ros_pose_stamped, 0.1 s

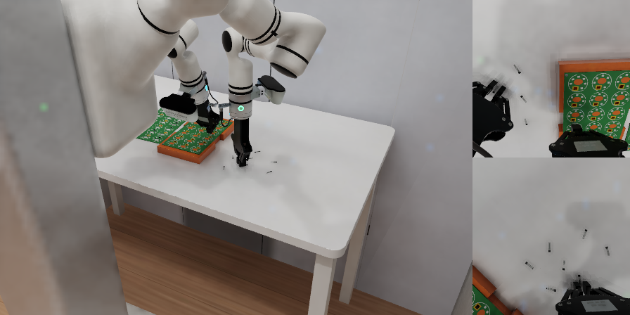R 300 -161 16, 0 0 -100, -67 -74 1, 10. L 368 -30 46, 42 1 -91, -1 100 0, 1. Camera -561 -571 642, 75 37 -54, 44 -90 0
right_pose: {position: {x: 0.2995, y: -0.1609, z: 0.0163}, orientation: {x: 0.933, y: -0.361, z: -0.001, w: 0.003}}
right_gripper: {position: 0.0100}
left_pose: {position: {x: 0.3678, y: -0.0303, z: 0.0457}, orientation: {x: -0.002, y: 0.977, z: 0.002, w: 0.215}}
left_gripper: {position: 0.0008}

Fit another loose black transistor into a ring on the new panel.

right_pose: {position: {x: 0.2994, y: -0.1606, z: 0.0101}, orientation: {x: 0.932, y: -0.363, z: -0.001, w: 0.002}}
right_gripper: {position: 0.0094}
left_pose: {position: {x: 0.3676, y: -0.0304, z: 0.0453}, orientation: {x: -0.002, y: 0.977, z: 0.002, w: 0.215}}
left_gripper: {position: 0.0000}
